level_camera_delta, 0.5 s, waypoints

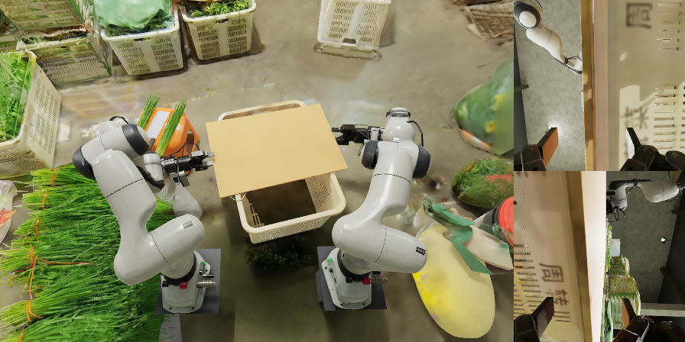R 369 1211 833, -100 4 8, -4 -100 0, 76. L -193 1210 695, 97 2 22, -2 100 0, 76. Camera 1205, 0 89 46, 100 0 0

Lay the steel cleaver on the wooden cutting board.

R551444494497499466499 L457432491519494530501
